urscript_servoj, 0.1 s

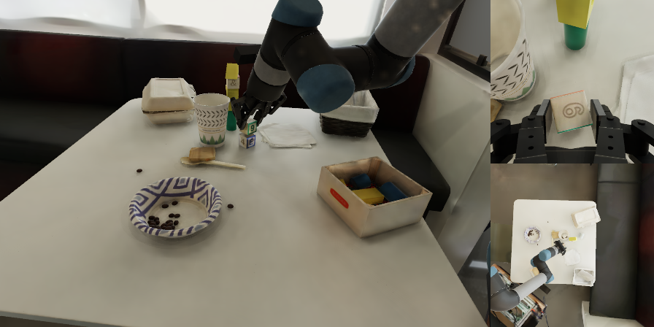R joints -211 -65 126 -181 -89 -3, 568 -181 68, 44 -24 -87, -47 -88 0, 33. Camera 226 386 355, 45 -72 -52, -84 -54 3
servoj([-3.6864, -1.1401, 2.2000, -3.1514, -1.5483, -0.0463])
rq_move(156)

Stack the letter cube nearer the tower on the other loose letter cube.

servoj([-3.6841, -1.1260, 2.2030, -3.1631, -1.5496, -0.0457])
rq_move(254)
